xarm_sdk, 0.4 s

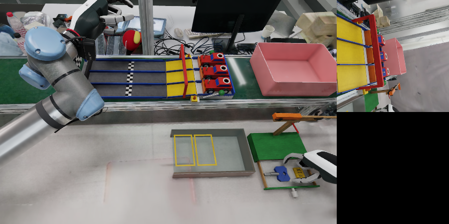R 335 -596 64, -8 63 -78, 100 3 -7, 63, tips -19 100 199, -16 177 199, -17 126 121, -38 126 106, -58 118 91. L 811 42 466, 5 -99 15, 100 5 0, 49, tips 6 104 197, 3 167 198, 8 123 121, 30 123 107, 51 116 93. Camera 183 -26 823, 52 -8 -85, -7 -100 5
right.set_servo_cartesian([335.5, -595.6, 64.1, -174.9, -38.9, 88.7])
right.set_gripper_position(561)
right.move_thumb(-18.6, 100.0, 199.4)
right.move_index(-16.0, 176.7, 199.3)
right.move_middle(-16.7, 126.1, 121.3)
right.move_ring(-38.1, 125.6, 106.3)
right.move_little(-58.3, 118.4, 90.7)
left.set_servo_cartesian([811.4, 42.1, 465.6, -1.7, 81.1, -88.9])
left.set_gripper_position(437)
left.move_thumb(6.4, 103.7, 196.9)
left.move_index(2.8, 167.1, 197.9)
left.move_middle(7.5, 123.5, 120.7)
left.move_ring(29.9, 123.1, 107.1)
left.move_little(51.0, 116.0, 92.8)

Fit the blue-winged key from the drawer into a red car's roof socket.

right.set_servo_cartesian([334.8, -593.4, 64.2, -174.7, -39.2, 88.8])
right.set_gripper_position(653)
right.move_thumb(-18.6, 100.5, 199.3)
right.move_index(-16.1, 176.1, 199.3)
right.move_middle(-16.6, 126.1, 121.2)
left.set_servo_cartesian([811.4, 42.2, 465.7, -1.8, 81.2, -89.0])
left.set_gripper_position(518)
left.move_thumb(6.5, 104.6, 196.6)
left.move_index(3.0, 166.3, 197.7)
left.move_ring(29.8, 123.1, 107.1)
